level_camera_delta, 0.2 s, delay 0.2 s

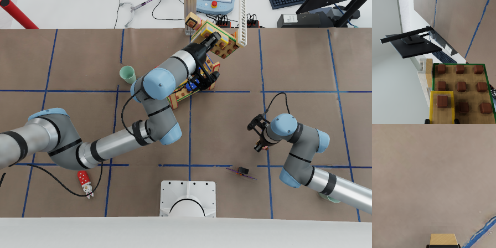R 341 1040 157, 6 100 -6, 72 -1 69, 32. L 83 642 451, 55 41 73, -53 84 -7, 32. Camera 1103, -2 97 24, 100 2 0

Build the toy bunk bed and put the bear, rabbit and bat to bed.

R479463528519534510468 L500500500500500500468
